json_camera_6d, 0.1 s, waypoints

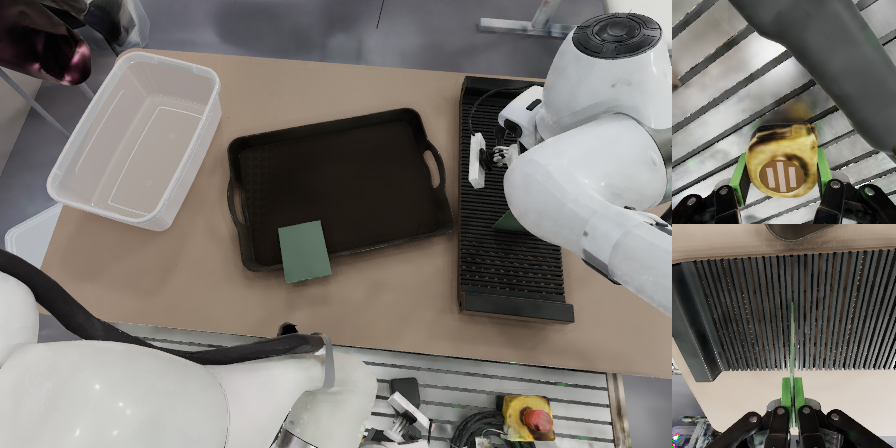R 326 -27 683, 22 41 88, 12 -91 40, 2. L 48 418 768, -1 36 93, 84 51 -19, 59. Camera 889, -1 -36 -93
{"right": {"position": [0.326, -0.027, 0.683], "rotation": [-0.968, -0.016, 0.249, 0.117, -0.911, 0.396], "gripper": 0.002}, "left": {"position": [0.048, 0.418, 0.768], "rotation": [0.544, -0.781, 0.307, 0.839, 0.510, -0.190], "gripper": 0.059}}

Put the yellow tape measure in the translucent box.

{"right": {"position": [0.326, -0.027, 0.683], "rotation": [-0.969, -0.017, 0.247, 0.116, -0.911, 0.396], "gripper": 0.000}, "left": {"position": [0.048, 0.417, 0.766], "rotation": [0.549, -0.781, 0.298, 0.836, 0.510, -0.202], "gripper": 0.019}}
